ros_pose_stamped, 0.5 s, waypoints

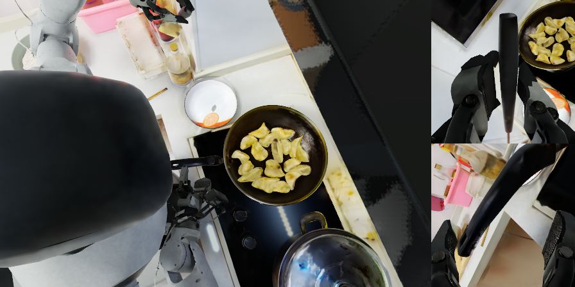R 204 52 164, 43 88 -18, 44 -38 -81, 94. L 295 310 530, 72 -61 -35, -70 -60 -40, 16. Camera 217 -107 1026, 9 26 -96, 95 -32 0
right_pose: {position: {x: 0.2038, y: 0.0525, z: 0.1645}, orientation: {x: -0.766, y: -0.055, z: -0.321, w: 0.554}}
right_gripper: {position: 0.0941}
left_pose: {position: {x: 0.2946, y: 0.3101, z: 0.5302}, orientation: {x: 0.692, y: -0.442, z: 0.566, w: 0.076}}
left_gripper: {position: 0.0163}

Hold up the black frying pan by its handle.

right_pose: {position: {x: 0.2235, y: 0.1004, z: 0.1590}, orientation: {x: -0.769, y: -0.052, z: -0.320, w: 0.551}}
right_gripper: {position: 0.0946}
left_gripper: {position: 0.0000}
